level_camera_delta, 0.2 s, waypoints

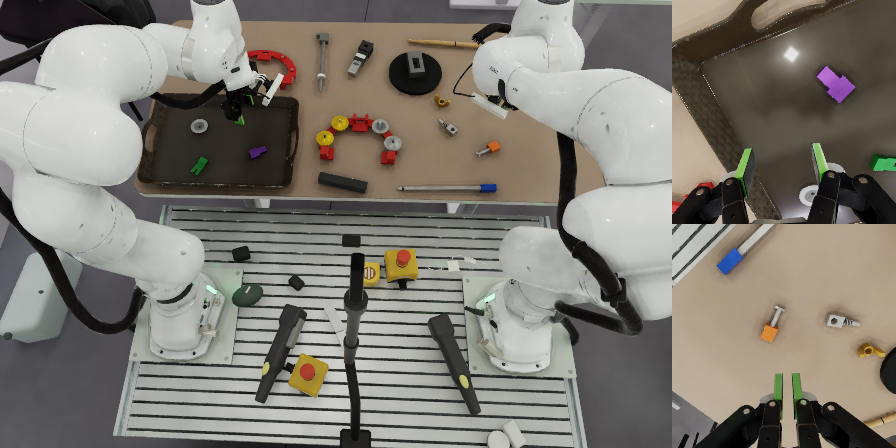R 379 923 711, 5 100 7, -81 0 58, 12. L -246 1000 761, 1 100 -4, -28 -4 -96, 60. Camera 1073, -1 91 41, 100 1 0

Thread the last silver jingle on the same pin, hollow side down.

L444507500500504497499
